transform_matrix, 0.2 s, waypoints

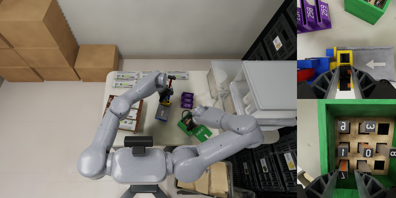R 289 -351 71, 0 2 -100, 68 -74 -1, 24. L 476 -167 153, -7 -29 -95, -95 31 -3, 18. Camera -91 -32 1212, 48 -1 -88, -1 -100 1
right matrix: 0.737 0.676 -0.002 0.289 0.676 -0.737 0.017 -0.351 0.011 -0.014 -1.000 0.071; gripper: 0.024
left matrix: -0.305 -0.950 -0.068 0.476 -0.905 0.312 -0.290 -0.167 0.296 -0.027 -0.955 0.153; gripper: 0.018

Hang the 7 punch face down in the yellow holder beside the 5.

right matrix: 0.733 0.680 0.000 0.287 0.680 -0.733 0.022 -0.349 0.015 -0.017 -1.000 0.071; gripper: 0.000
left matrix: -0.309 -0.949 -0.064 0.478 -0.905 0.314 -0.286 -0.167 0.292 -0.030 -0.956 0.155; gripper: 0.034
